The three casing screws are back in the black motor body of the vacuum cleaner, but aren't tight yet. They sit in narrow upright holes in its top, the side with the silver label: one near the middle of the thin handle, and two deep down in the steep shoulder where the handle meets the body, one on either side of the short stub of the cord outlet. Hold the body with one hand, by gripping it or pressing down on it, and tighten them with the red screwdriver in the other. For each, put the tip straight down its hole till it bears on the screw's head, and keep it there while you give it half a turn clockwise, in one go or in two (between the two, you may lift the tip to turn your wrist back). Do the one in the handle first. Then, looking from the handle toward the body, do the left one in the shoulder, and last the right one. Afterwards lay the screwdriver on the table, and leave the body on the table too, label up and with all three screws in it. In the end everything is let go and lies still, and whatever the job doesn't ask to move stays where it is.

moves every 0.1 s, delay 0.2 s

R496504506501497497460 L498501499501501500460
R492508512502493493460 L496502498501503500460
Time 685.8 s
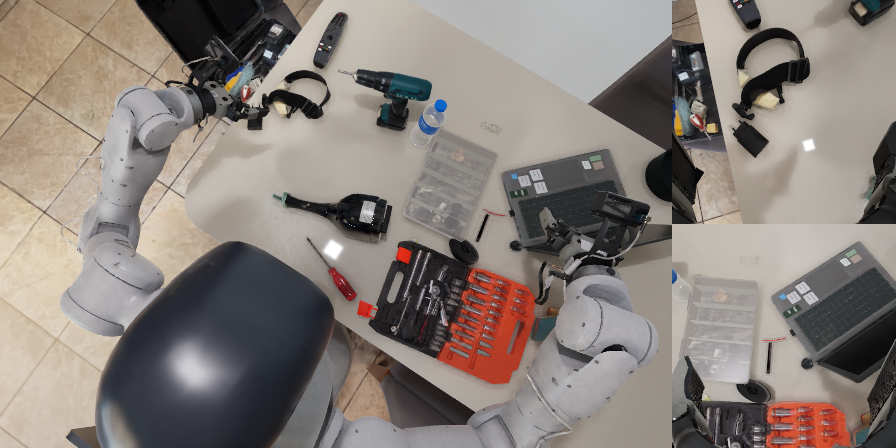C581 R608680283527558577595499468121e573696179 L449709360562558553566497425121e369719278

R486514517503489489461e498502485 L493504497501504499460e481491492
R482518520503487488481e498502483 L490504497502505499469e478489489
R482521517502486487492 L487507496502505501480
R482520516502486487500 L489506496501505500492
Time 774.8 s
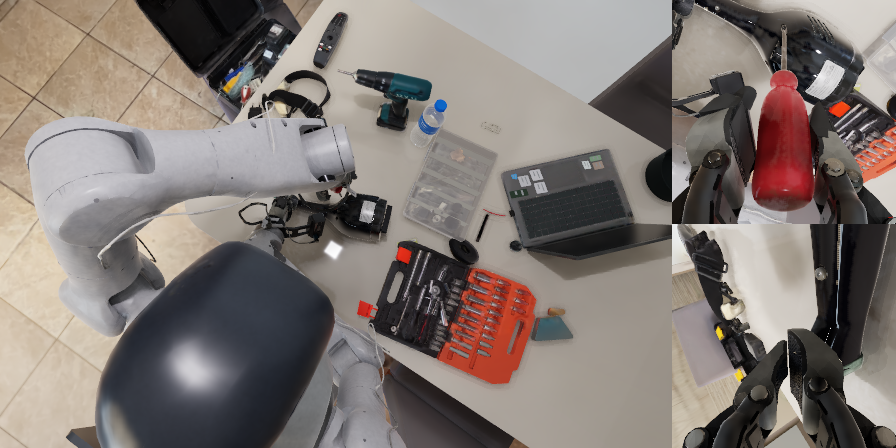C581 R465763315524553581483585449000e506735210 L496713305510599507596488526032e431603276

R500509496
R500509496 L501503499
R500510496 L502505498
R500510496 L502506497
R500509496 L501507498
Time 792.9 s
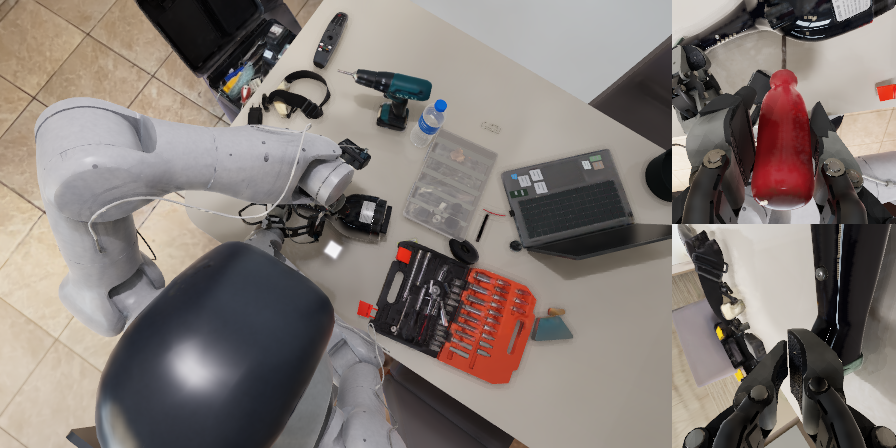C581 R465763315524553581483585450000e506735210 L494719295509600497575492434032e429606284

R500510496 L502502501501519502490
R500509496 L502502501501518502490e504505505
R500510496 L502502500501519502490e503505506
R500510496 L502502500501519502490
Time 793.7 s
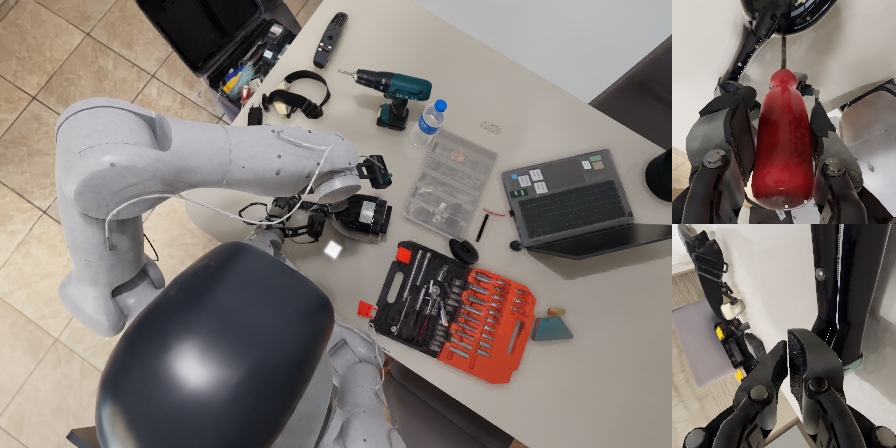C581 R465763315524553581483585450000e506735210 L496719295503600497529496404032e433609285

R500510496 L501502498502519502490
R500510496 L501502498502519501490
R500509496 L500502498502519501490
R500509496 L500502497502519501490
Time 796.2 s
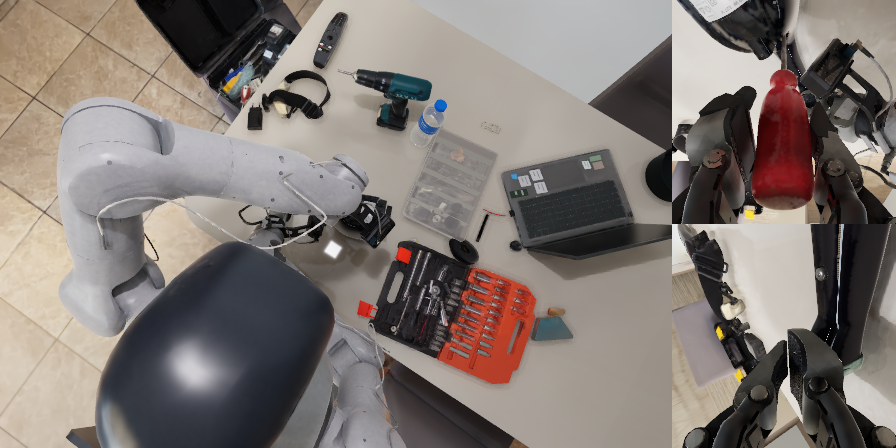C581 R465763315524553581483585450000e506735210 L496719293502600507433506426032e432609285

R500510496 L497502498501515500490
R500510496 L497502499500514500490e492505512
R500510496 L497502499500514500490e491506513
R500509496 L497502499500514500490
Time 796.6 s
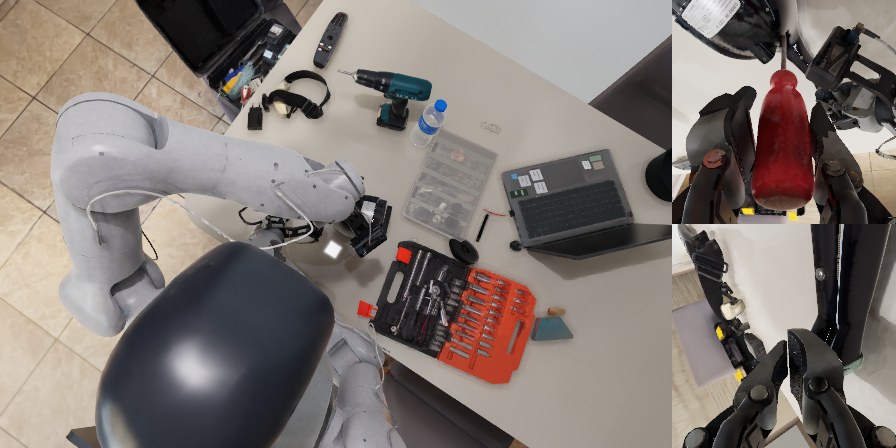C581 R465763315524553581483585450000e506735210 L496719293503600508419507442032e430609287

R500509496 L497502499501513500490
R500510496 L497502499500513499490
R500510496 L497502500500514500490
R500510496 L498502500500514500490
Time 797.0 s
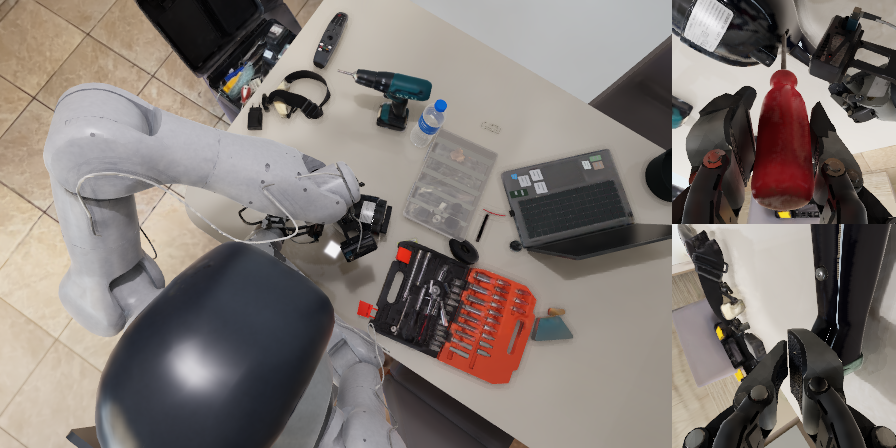C581 R465763315524553581483585450000e506735210 L495719293505600508409508459032e427611292

R500509496 L498502500500514500490
R500509496 L498502501500516500490
R500510496 L498502502500517500490
R500510496 L498502502500514500490
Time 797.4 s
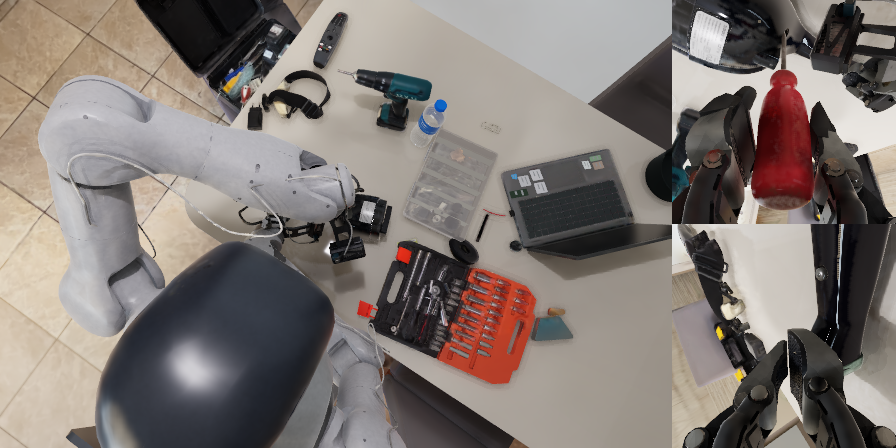C581 R465763315524553581483585450000e506735210 L495719293507600507403508479032e424614296

R500509496 L498502501500511500490e496502503
R500509496 L499502501500506500490e499497498
R500510496 L499502501
R500510496 L499502500
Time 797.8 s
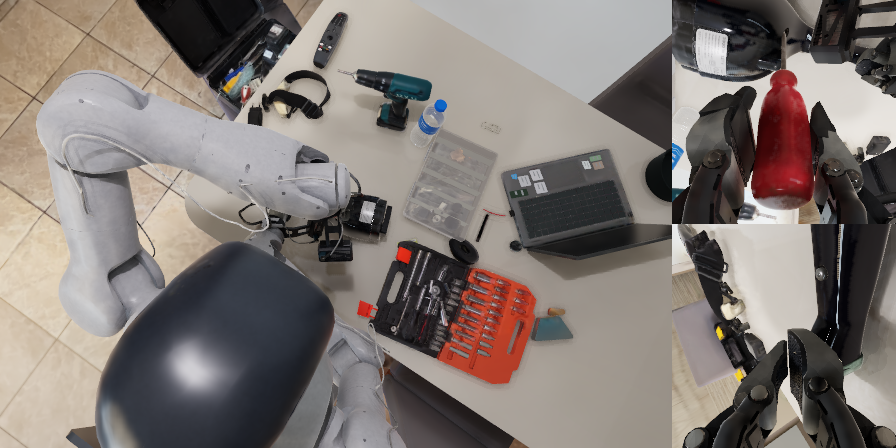C581 R465763315524553581483585450000e506735210 L494719293509599505400509497032e421617300

R500509496 L499501500
R500510496
R500510496 L499502500
R500509496 L499501500
R500509496
R500510496 L498496501
R500510496 L498490502499501499490
R500510496 L499483501
R500509496 L502478501e495482482
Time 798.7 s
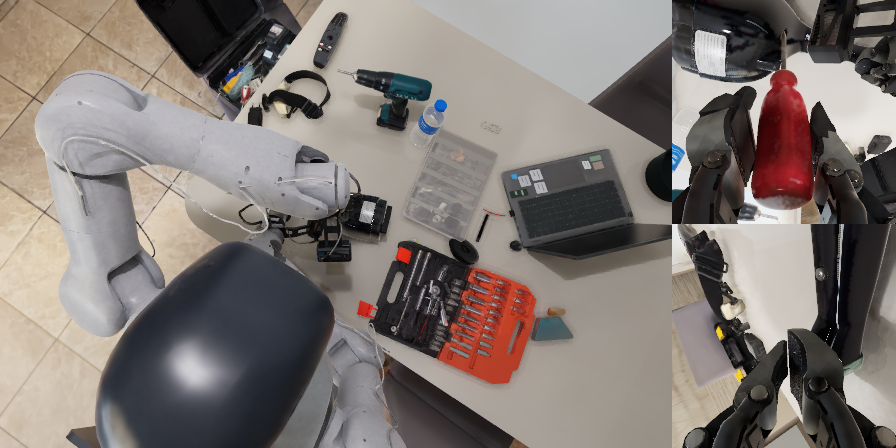C581 R465763315524553581483585450000e506735210 L493719293508600505400508498032e421615299

R499506496497499500500 L504476499501497499490e502474471
R499502495497498500500 L504475503504494501490
R497494494496495501500e500503493 L505472503505488500490
R496486494495492501500e500503492 L504468504505484499490
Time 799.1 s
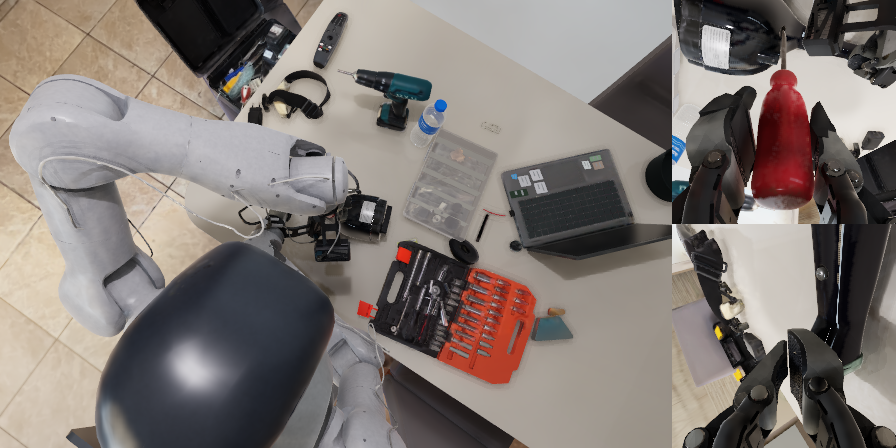C581 R465763315524554581483584448000e506735209 L493712292508600503400508496032e419609292

R495477494496492502500 L502473509505483497490
R494473495496491502500 L500479512505482496490e499481462
R495473495496491501540 L496488515504482495490e498486468
R499483499498496501540e501499502 L497493512503490497490e498493483
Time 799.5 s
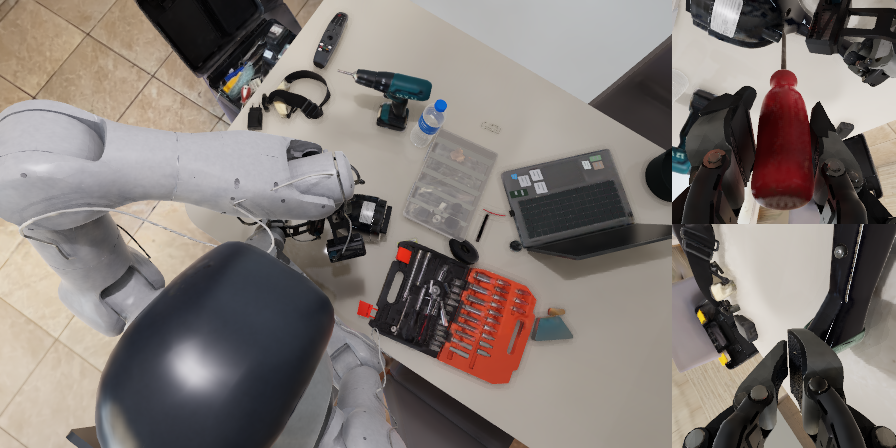C581 R463757312514560579489580441000e507736208 L494702293508599509404510473032e420601280

R498484499498496501540e500499503 L496496512502490497490
R498489498499496500521 L496499514502485494490
R499491501501499501508 L494501519502483493490
L492504520501483492490
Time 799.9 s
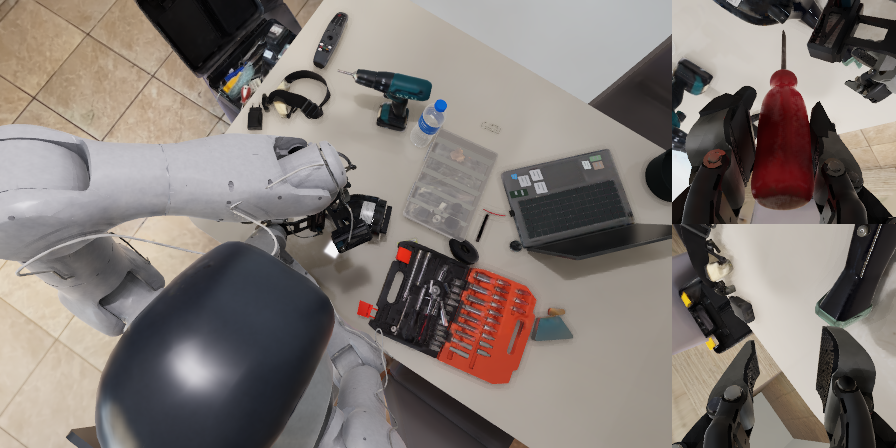C581 R461751311507564576494577436046e507735208 L492700297512598513412516456032e419598272

L493506522501483491490
L491509523500484490490
L492511523499485489490
L492514523498485488490
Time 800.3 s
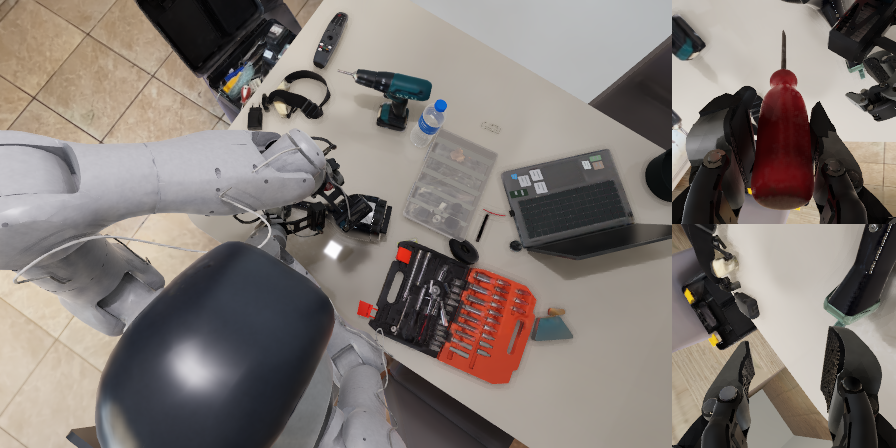C581 R461749311506564577494577437050e508735209 L490702306520596518428527436032e416597271

L492516523498486488490
L492518524498487487490
L493519525497488486490
L492521525496489486490
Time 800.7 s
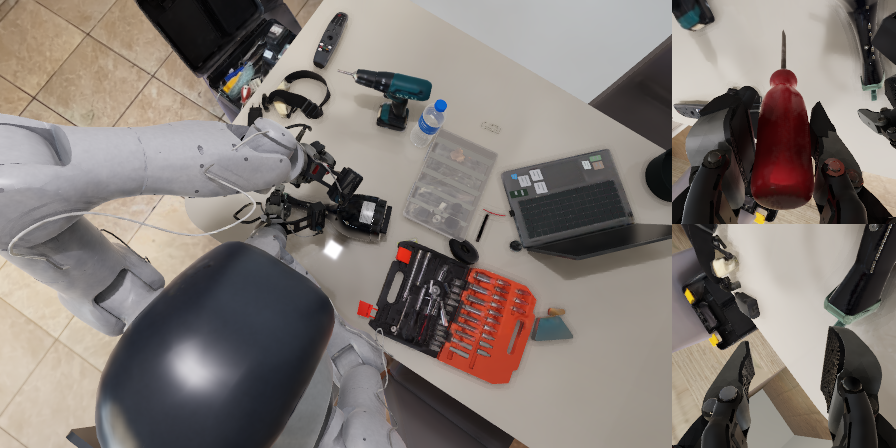C581 R461749311506564577494577437050e508735209 L487708315533592522449537423032e412599277

L493521525496490485490
L494522525496491484490
Re504499503 L494524525495492484490
Re505498503 L493525524495493484490
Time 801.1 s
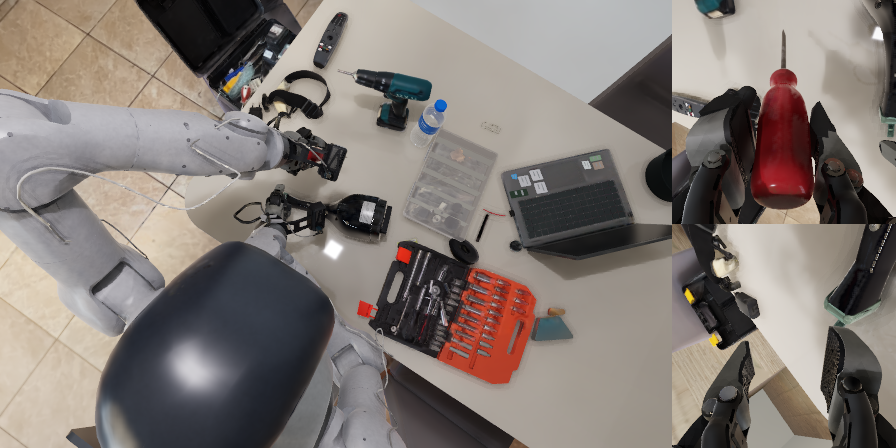C581 R461749311506564577494577437050e508735209 L485716326549583525470543415032e406604288

L494525525495494483490
L494526522494495483490
L493527522494496483490
L493528519493496483490
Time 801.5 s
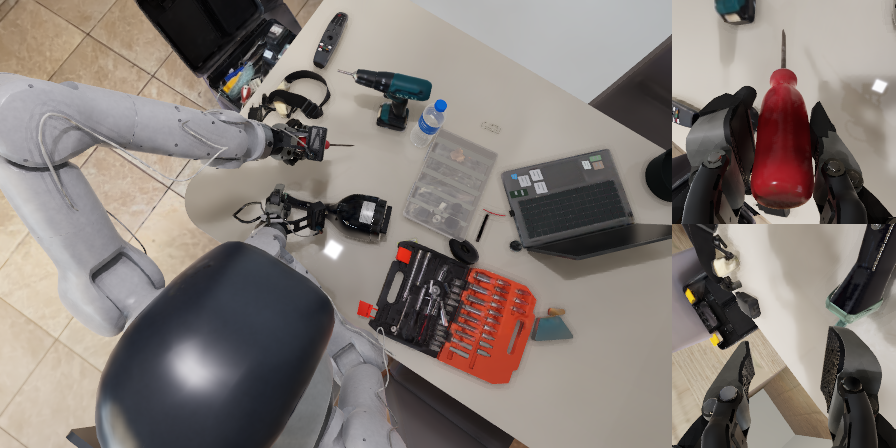C581 R461749311506564577493577437050e508735209 L483725335567571524488542410032e400616301

L493529518492496483490
L492530514492497483490
L492530512492498483490
L491532507490497484490
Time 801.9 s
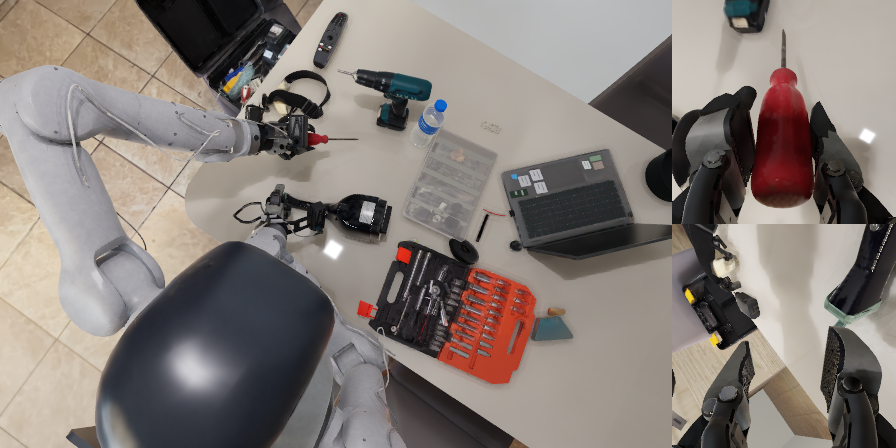C581 R461749311506564577494577437050e509735209 L481736342582554521501534406032e394633312

L490533506489496485490
L488534503489496487490
L488531501490496489490
L491522500493497493490
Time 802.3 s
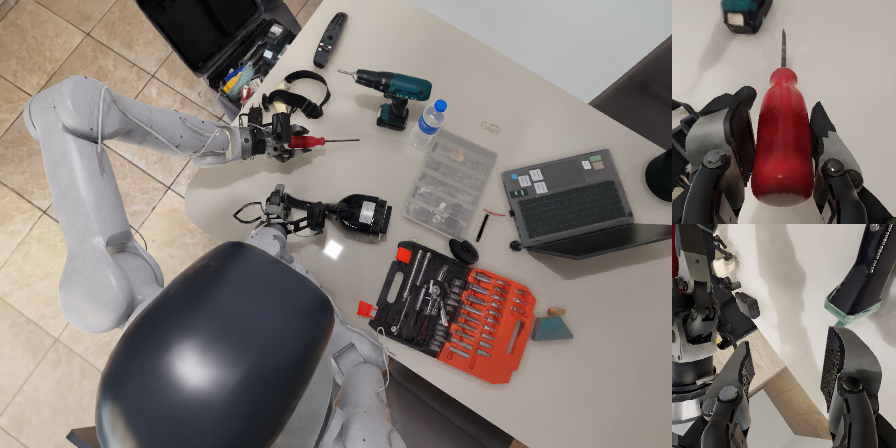C581 R461749311506564577494577437050e509735209 L478748344592536517511518402032e391652318

L493516500495498495490
L495513501495498495490
L495513500495497496490e513514502
L497510499496498496490e516510503
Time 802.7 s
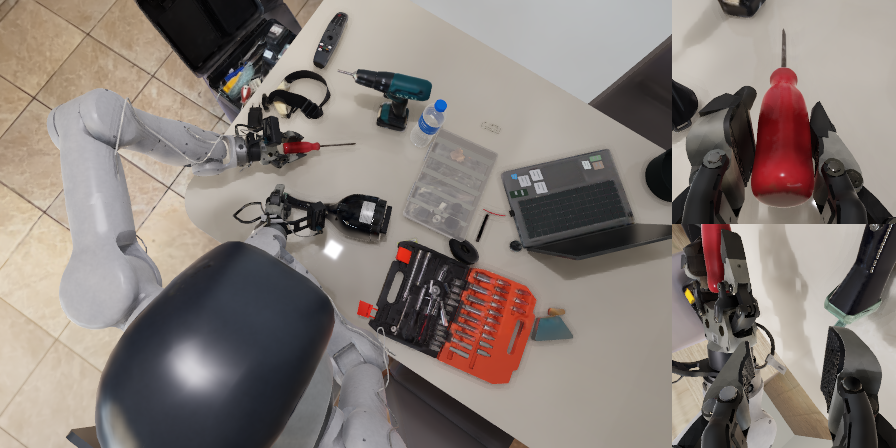C581 R461749311506564577494577437050e509735209 L474757344594528517516507402032e391664319

L497509498498500498490
L496509500498499499490
L498506501
L501505501e514505501
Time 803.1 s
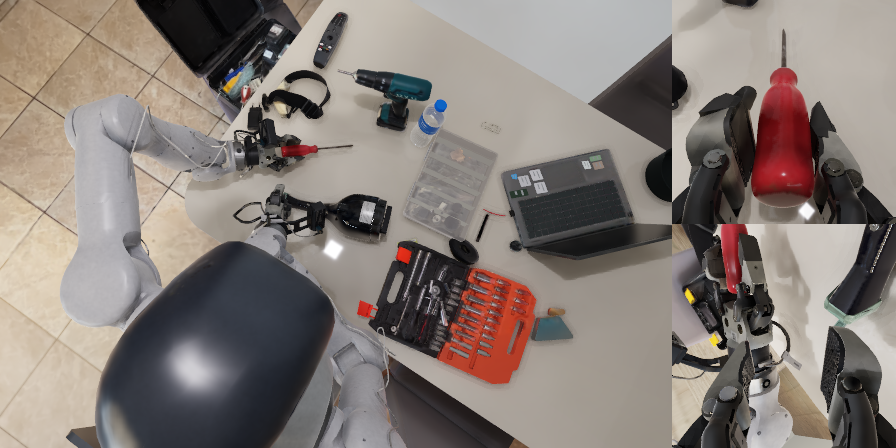C581 R461749311506564577494577437050e509735209 L472761343595525518519501402032e395668320

L502505501e517504502
L501506499
L500503501
hold
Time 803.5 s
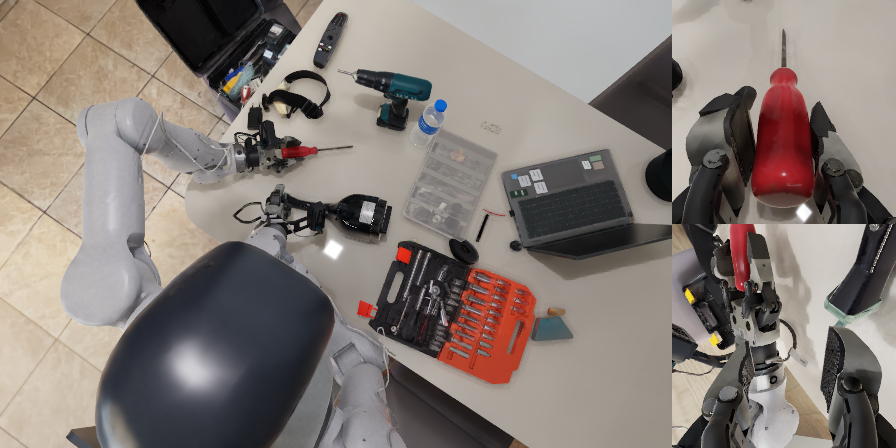C581 R461749311506564577494577437050e509735209 L473763343595524519519500402032e399670320

hold
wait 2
L500500501500500499522
L500500501500500499522
L500500500500500500519
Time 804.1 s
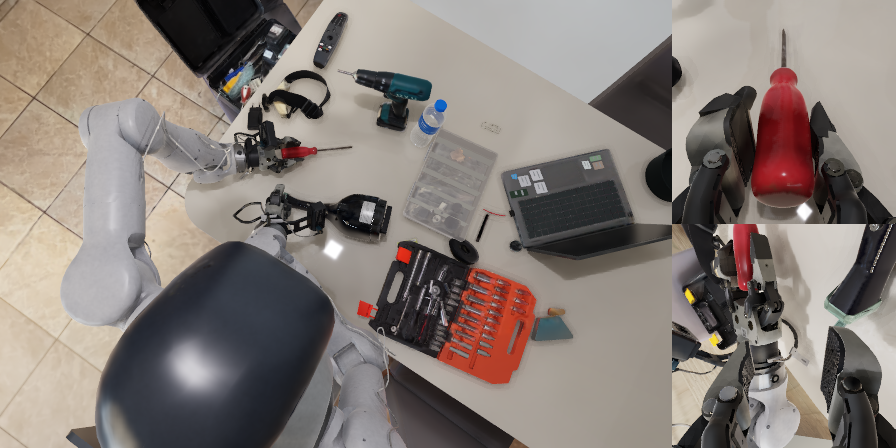C581 R461749311506564577494577437050e509735209 L472764343595524519519500402033e399671320

hold
hold
hold
hold
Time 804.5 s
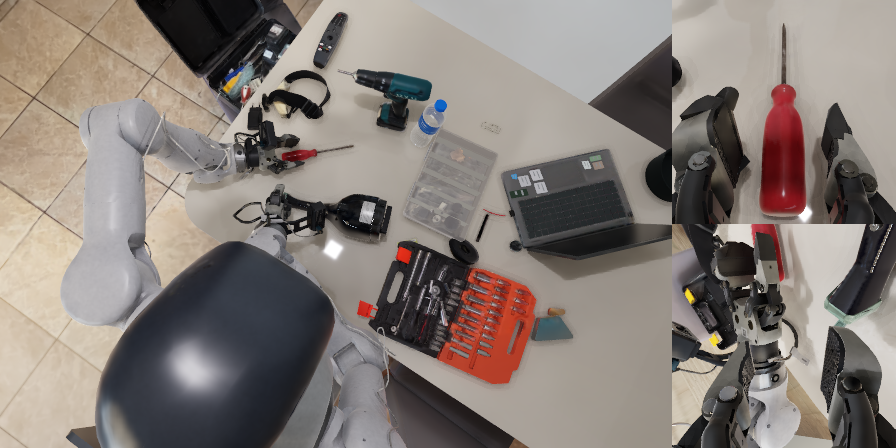C581 R461749311506564577494577437050e509735209 L472764343595524519519499402053e399671320

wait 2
L499493500
L497486499
L494476500500500503517
L492470500500500506517
L491465501499500508510
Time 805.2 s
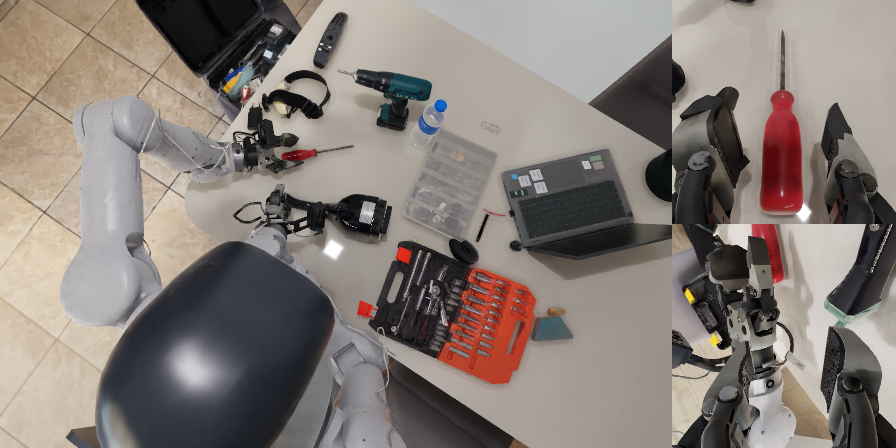C581 R461749311506564577494577437050e509735209 L472760343595525518519499402056e398666320

L491465500498500510500
L491466500499500510500
L491468500499499509500
L494481500499499504500
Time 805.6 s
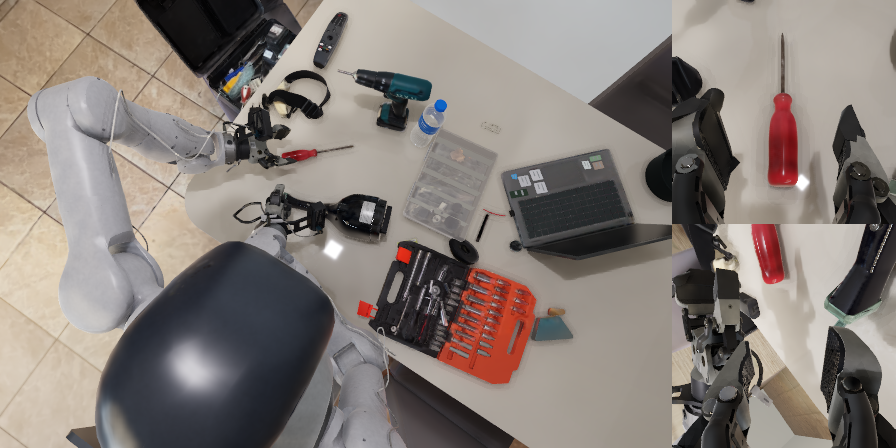C581 R461749311506564577494577437050e509735209 L468749342591538517518499402069e393649318

L499491500
hold
hold
hold
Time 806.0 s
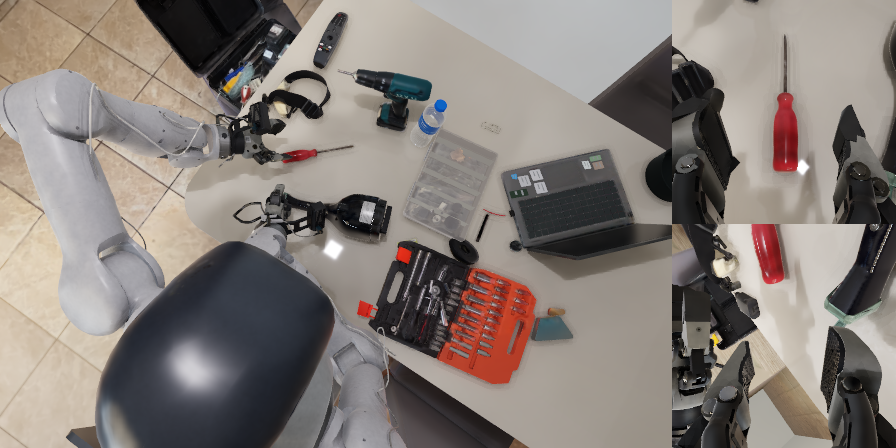C581 R461749311506564577494577437050e509735209 L466742342588544517519500402069e390640314

hold
hold
hold
hold
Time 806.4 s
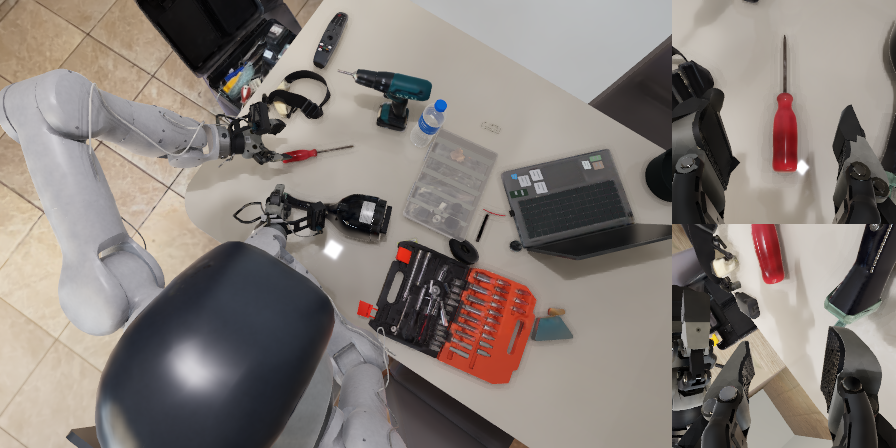C581 R461749311506564577494577437050e509735209 L466742342588544517519500402069e390640314

hold
hold
hold
hold
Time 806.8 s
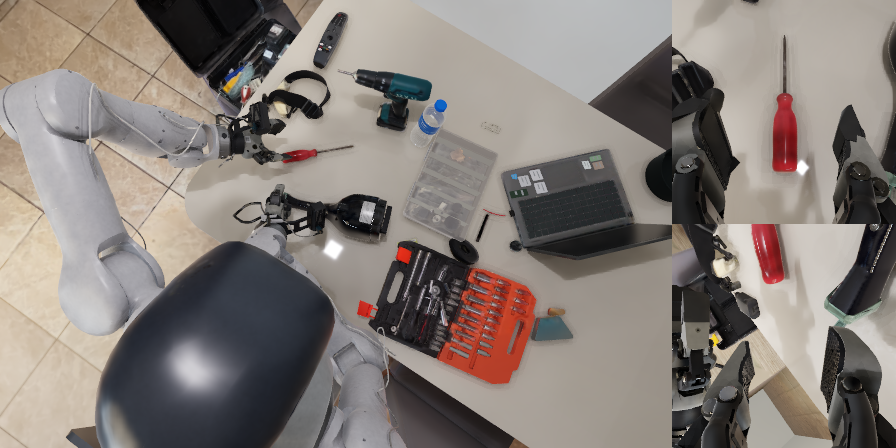C581 R461749311506564577494577437050e509735209 L466742342588544517519499402069e390640314

hold
hold
hold
hold
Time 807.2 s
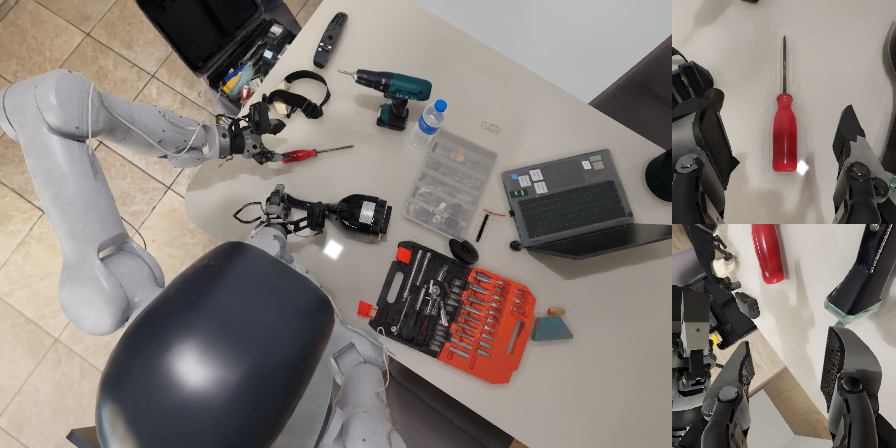C581 R461749311506564577494577437050e509735209 L466742342588543517519499402069e390640314

done
